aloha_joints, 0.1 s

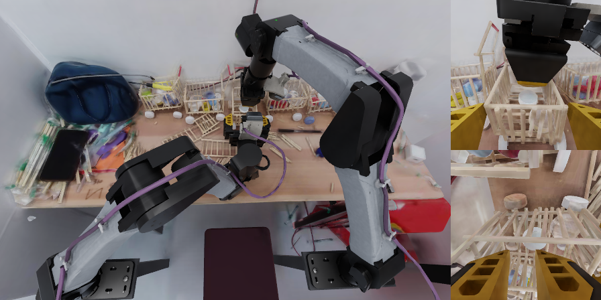R joints 25 140 134 -70 1 117, 480 -89 87, 22 9 -97, -98 4 -21, 22. L joints -57 146 77 76 -55 6, 410 -80 75, 100 -3 7, -3 -100 0, 80. Camera 48 9 540, 47 -4 -88, -3 -100 3
[-1.003, 2.542, 1.343, 1.322, -0.967, 0.102, 0.87, 0.436, 2.438, 2.334, -1.229, 0.010, 2.037, 0.24]

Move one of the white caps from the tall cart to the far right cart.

[-1.003, 2.542, 1.343, 1.322, -0.967, 0.102, 0.82, 0.440, 2.438, 2.315, -1.223, 0.004, 2.034, 0.24]
